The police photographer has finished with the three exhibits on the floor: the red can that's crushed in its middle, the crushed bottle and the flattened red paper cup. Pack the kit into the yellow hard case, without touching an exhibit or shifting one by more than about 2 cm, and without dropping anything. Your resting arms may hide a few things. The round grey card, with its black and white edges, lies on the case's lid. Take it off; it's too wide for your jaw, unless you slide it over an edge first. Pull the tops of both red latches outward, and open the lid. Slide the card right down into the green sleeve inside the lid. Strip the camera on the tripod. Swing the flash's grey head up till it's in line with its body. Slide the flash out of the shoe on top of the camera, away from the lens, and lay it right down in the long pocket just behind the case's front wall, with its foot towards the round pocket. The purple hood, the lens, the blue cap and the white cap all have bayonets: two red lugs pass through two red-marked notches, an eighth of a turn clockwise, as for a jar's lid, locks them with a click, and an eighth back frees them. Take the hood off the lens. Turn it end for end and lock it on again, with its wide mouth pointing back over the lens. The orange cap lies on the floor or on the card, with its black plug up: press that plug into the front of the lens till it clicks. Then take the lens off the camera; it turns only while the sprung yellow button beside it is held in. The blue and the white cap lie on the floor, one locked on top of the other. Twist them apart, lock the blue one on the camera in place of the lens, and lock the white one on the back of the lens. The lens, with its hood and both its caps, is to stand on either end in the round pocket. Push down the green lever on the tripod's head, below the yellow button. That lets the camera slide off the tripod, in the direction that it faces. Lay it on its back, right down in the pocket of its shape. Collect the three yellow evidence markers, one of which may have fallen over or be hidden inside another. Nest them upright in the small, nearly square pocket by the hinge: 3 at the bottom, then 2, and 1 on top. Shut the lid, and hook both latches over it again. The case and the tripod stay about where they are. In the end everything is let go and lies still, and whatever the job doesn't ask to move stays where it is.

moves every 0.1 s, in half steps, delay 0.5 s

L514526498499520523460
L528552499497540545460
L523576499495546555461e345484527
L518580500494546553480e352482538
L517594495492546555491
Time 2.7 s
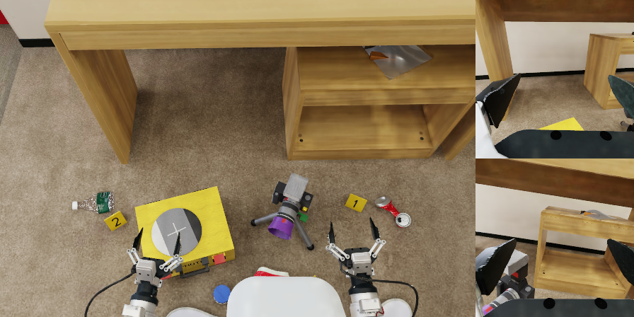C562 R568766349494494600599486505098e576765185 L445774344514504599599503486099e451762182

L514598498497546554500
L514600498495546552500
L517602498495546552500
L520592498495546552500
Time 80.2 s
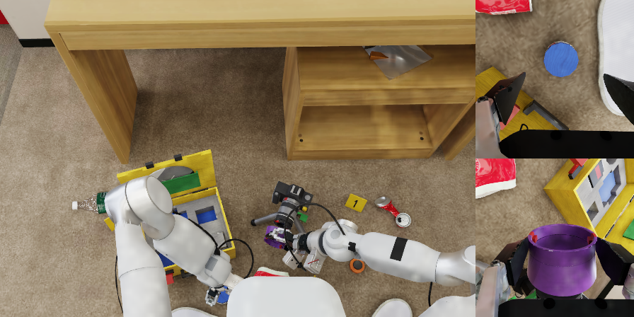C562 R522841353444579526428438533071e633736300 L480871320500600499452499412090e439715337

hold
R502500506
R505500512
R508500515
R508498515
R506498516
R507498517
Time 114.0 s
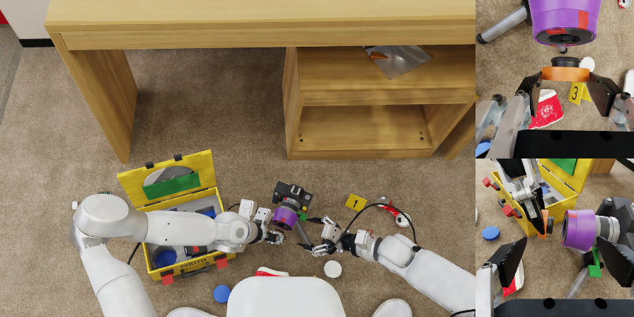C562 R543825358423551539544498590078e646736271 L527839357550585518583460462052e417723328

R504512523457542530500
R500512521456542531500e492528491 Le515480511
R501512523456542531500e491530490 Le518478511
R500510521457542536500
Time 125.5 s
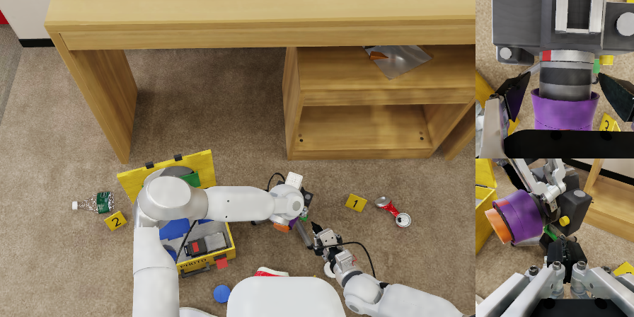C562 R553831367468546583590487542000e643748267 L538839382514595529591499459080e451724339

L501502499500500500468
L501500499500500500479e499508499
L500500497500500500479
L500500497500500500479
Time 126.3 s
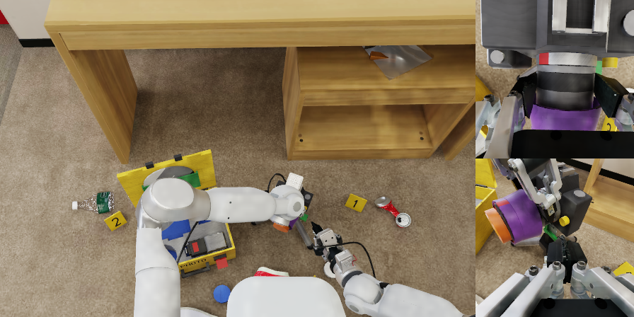C562 R553831367468546583590487542000e642748267 L538841383514595529591499459060e452725339

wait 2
R490512522
R482522540
R482522546500502500500
R486516539
R491510524
R494506521
R497508521
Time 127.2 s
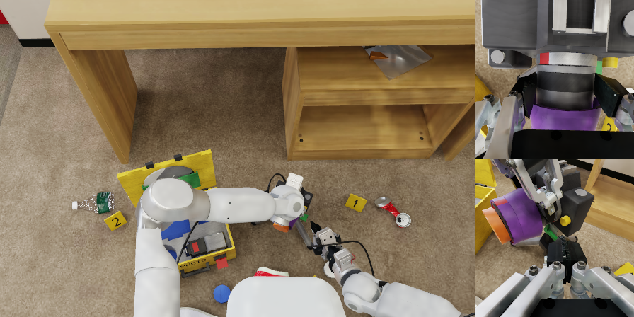C562 R551834370468546583590487542000e641750269 L538841383514595529591500459060e452725338

R497506521
R500504516
R503502513
R506500513
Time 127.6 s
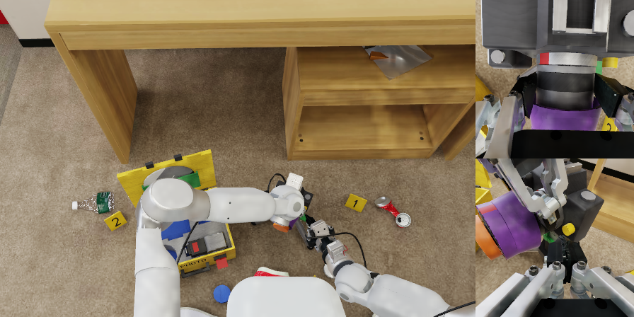C562 R549836376469547583590487541000e638755272 L538841383514595529591500459060e452725338

R508498515
R508498515
R505498512
R504498507
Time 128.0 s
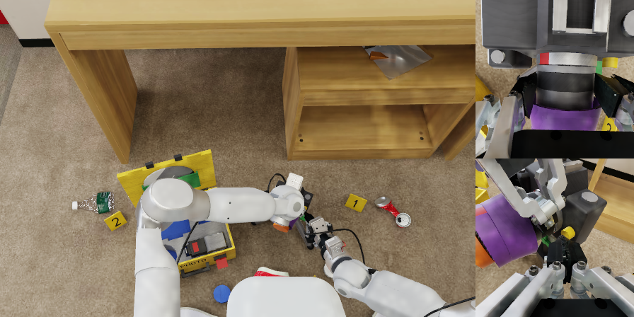C562 R549838379469547583590487541000e637756274 L538841383514595529591500459060e452725338

R504498504 L501502499496500496490
R504498504 L501502499494500490490
R504498504 L501502499492500485490
R504498504 L501500499493500483490
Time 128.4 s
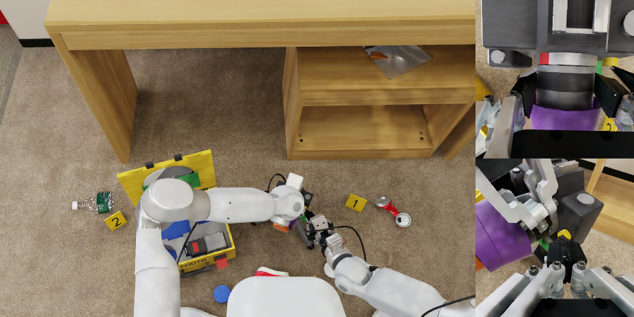C562 R549838381469547583590487541000e636756274 L538841383514595529591500459060e451726338

R504498504 L501500499490500480490
R503498503 L501500499490500477490
R503498503 L500500500494500487490
R503498503 Le499492501
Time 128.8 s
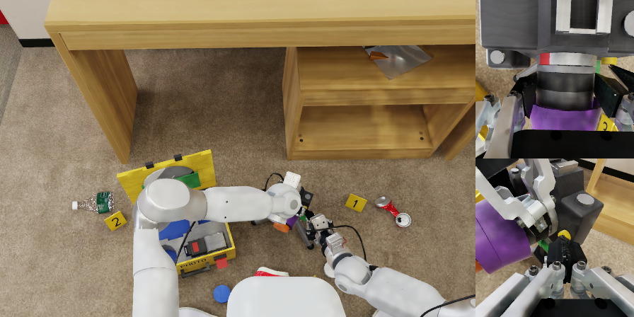C562 R549838381469547583590487541000e636756274 L538841383521594526591491459060e447726338

R503498503 Le505490503
hold
hold
hold
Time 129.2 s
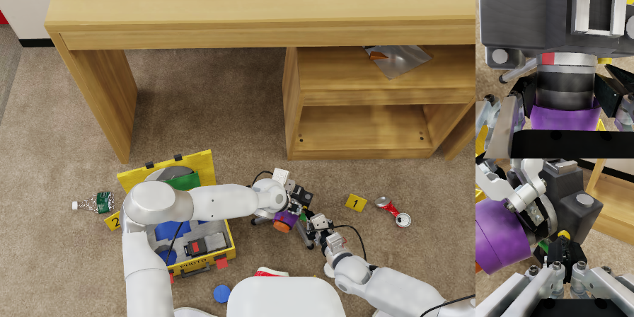C562 R549838381469547583590487541000e636756274 L539840383532592521589479460060e442727337

hold
hold
R497498487 L500502500495500488490
R492496475 L501500499489500475490
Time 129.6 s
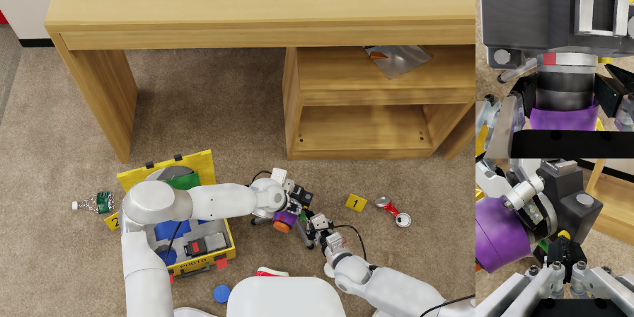C562 R549838381469547583590487541000e637756274 L539840382533592520589477459060e440727336

R497490460 L500500500490500477490
R500492452 L499500501492500485490e487490498
R501494453 L500500500495500491490e499484501
R498496459 L497502500496500493490
R498498464 L499500501498498494490
R495502467 L499500501498498494490
R495502470 Le503486503
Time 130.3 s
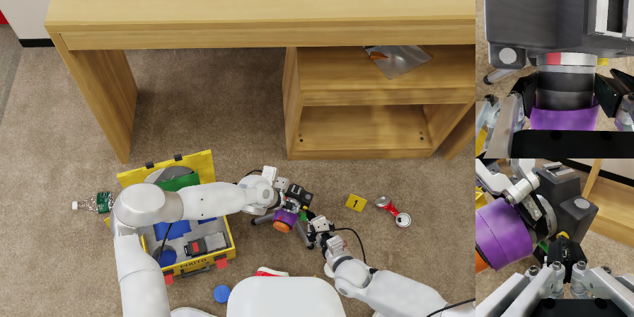C562 R551834377470545584591486540000e638755272 L539840382545588514584463461060e436727335

R496502471 L499502501499500496490e507482505
R496502471 L499502501499502496490
R495504473
R493506477 L499500501494498487490
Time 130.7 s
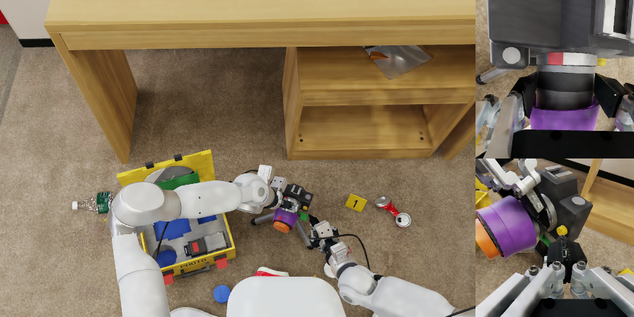C562 R552832373470545584591486540000e640751270 L539840382549586513583459462060e436726335

R493506483 L500500500487498474490
R492508485 L500500500486500469490
R492508485 L499500501487500474490e495510497
R492508485 L499500501490498480490e505498503
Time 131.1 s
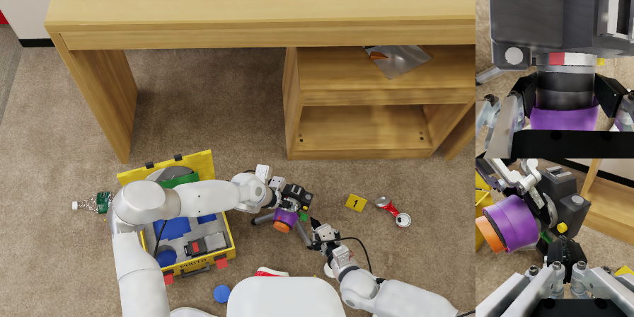C562 R553831370470545584591486540000e641750269 L539840382551585511581456462060e435725335

R492508485 L499502501494500484490
R494506490 L499500501494500487490
R498504494 L500500503494500487490
R497502497 L500500503494500487490e511502504
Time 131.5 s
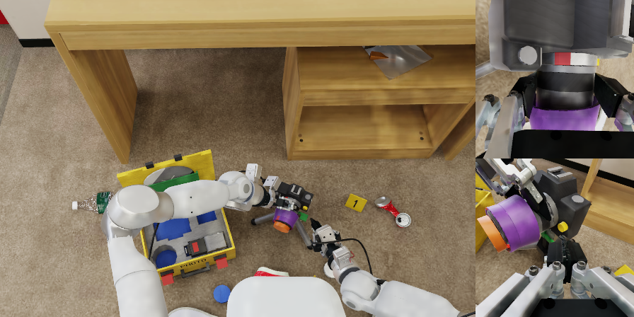C562 R553831370470545584591486540000e641749268 L540840382567574504571438467060e433728334

L498500504495498486490e515500505
L498502504499500493490
R500500500 L500500500500500500490
L500500500500500500490
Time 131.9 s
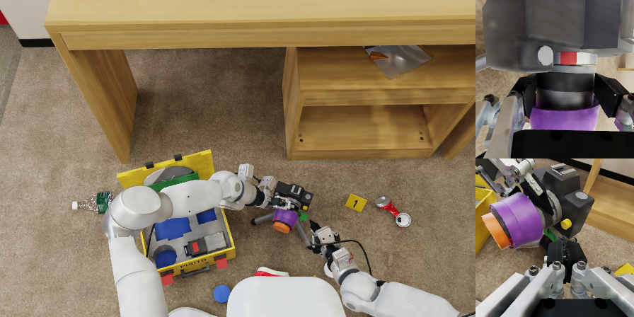C562 R552832369469546583590487541000e641749268 L540840381574567500564430470060e433729334

hold
hold
L500498500501500501490
L500496500503500503490
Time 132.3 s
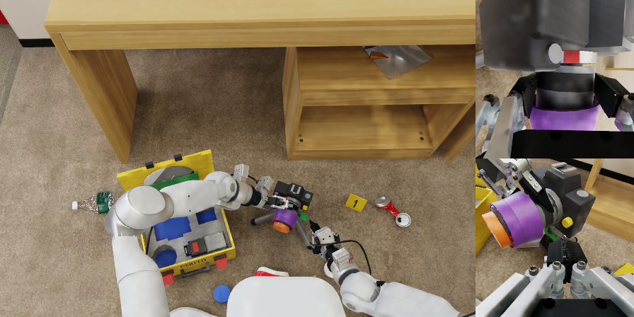C562 R552832368469546583590487541000e641749268 L540840381578563499560425471060e435730334

L498496494
L495494491e501478504
L496496496e505478506
L499494496
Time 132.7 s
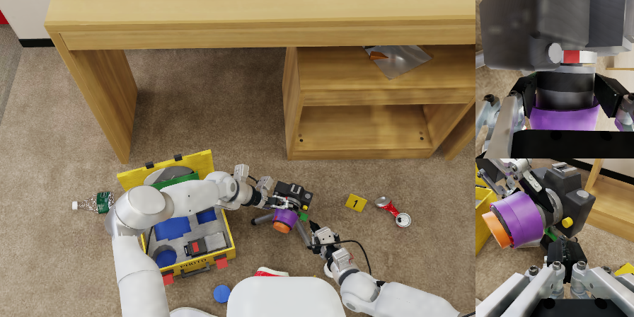C562 R552832368469546583590487541000e641749268 L540840381577563499560426471060e435729334

L501492492
L500492494
L499494501
L500494506
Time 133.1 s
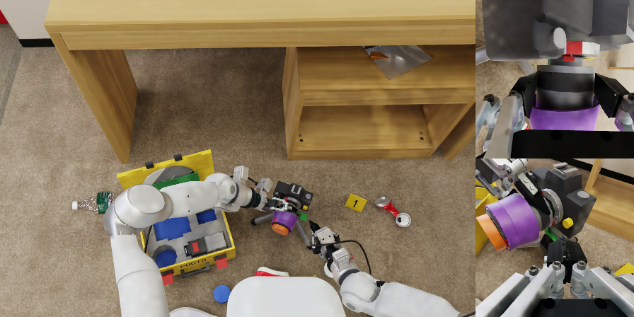C562 R552832368469546583590487541000e641749268 L539840379577564499561426471060e434727335

L501494507
L501494507
L501494507
L501494507
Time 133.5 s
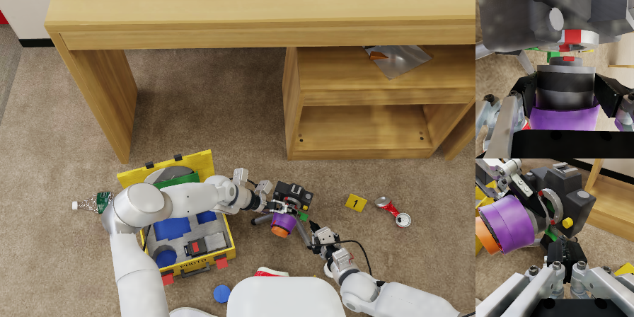C562 R552832368469546583590487541000e642749268 L539840377577564499561426471060e434726335

L501496504
L501496501
hold
hold
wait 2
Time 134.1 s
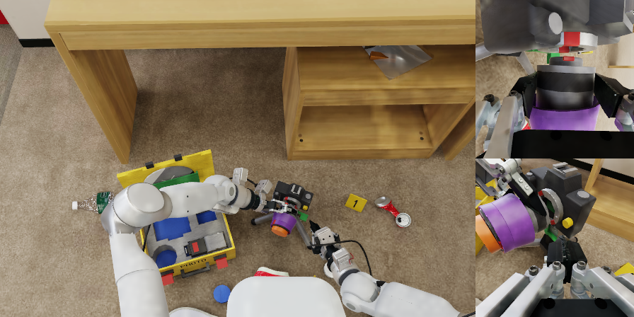C562 R552832368469546583590487541000e642748268 L539839378577564499561426470060e432725334

R514526485491480484540 L476482476513504499490
R530550471481458466540 L451464450526510499490
R554558474480452456540 L435444453541516495490
R554556476481452458540 L440430468554520495490
R550558475481452458540 L446428484561518497490
R551558476481452458539 L450438486561516500490
R548558476480452459524 L453456483559514504490
R544558477480452459511 L454466487560512508490
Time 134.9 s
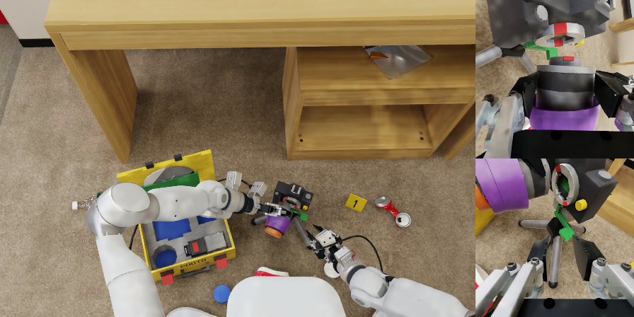C562 R556842361459564565570476568044e644742269 L529830374578561509556436448060e422717330

R538556477480452459500 L460476488562510509490
R538556477480452459500e476524551 L460482488562508512490e472498477
R538558477478452460500e470528556 L460494488560506516490e470514478
R535558477480452462500 L462498491560504516490
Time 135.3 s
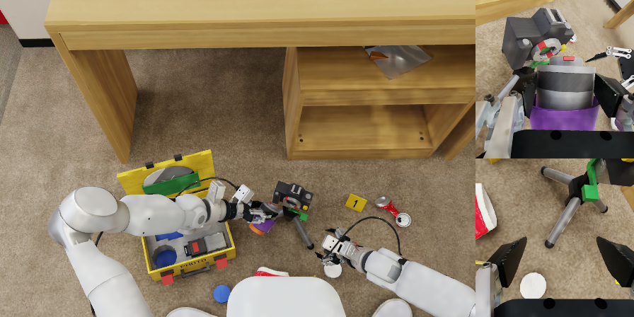C562 R566855354463585539532473591088e644739274 L519818373580554528549468419060e411708324

R535558477480450462500 L468510488560502519490
R536560471478450460500 L465520488560500522490e486556491
R519536486487470477500 L468530485558498523490e489570491
R499512499496490493500 L465530494558494523490
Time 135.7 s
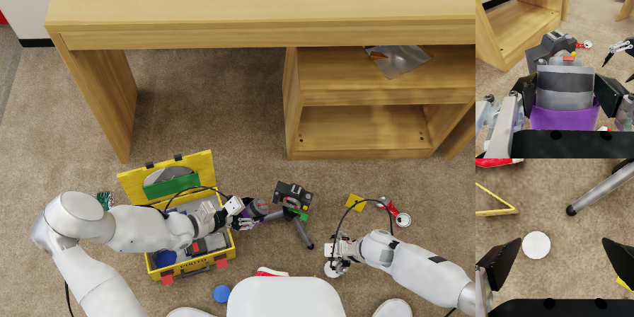C562 R574865347478596516496483598089e640741283 L511814373577545544546509412060e407707321

R501500504 L482522495533498513490
L495514497508500503490
L497502503
hold
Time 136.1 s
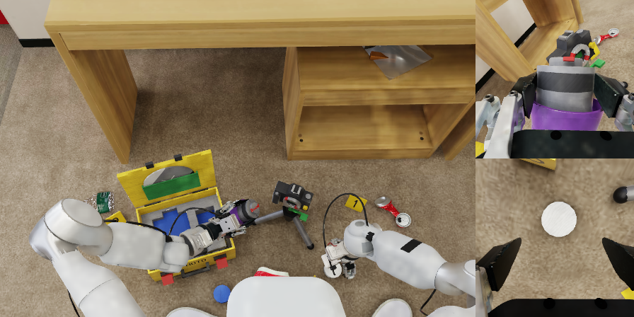C562 R580875342500600500464500593089e634745294 L504816372570531564539558429060e405715320

hold
hold
hold
hold
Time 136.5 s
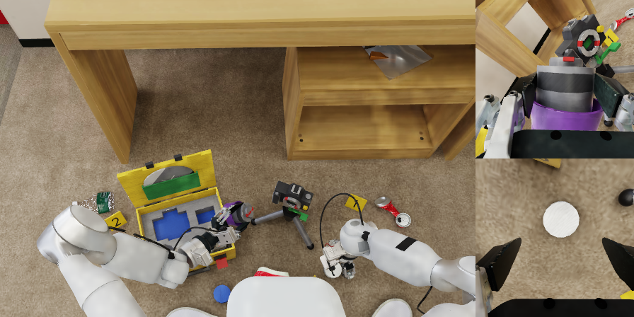C562 R580875342500600500464500593089e631747296 L502818372569528567537566435060e405721319

hold
R500556500500502500500
R497612500500504500500
R498614489
R502584487
R504542496500502500460
R502516496500502500460e496514493
R500502497500500500460
R499500499499500501478
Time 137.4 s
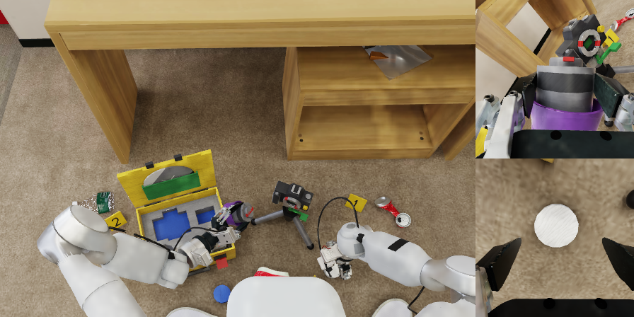C562 R579892343500600500465500594089e627753298 L502818372569527567537566435060e405721319

R499500499499500501478
R500500500500502500478
hold
hold
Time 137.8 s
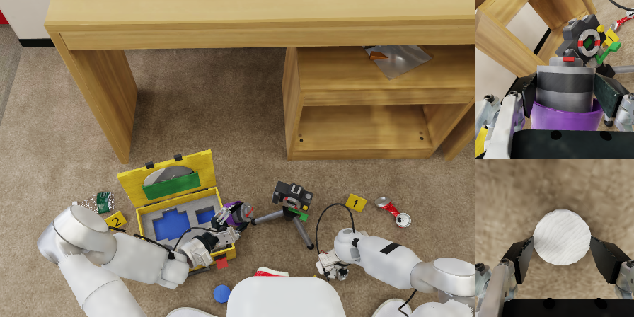C562 R580896343501600500465500594062e624757298 L502818372569527567537566435060e405721319

R499474499
R499446499
R500456506
R499482508
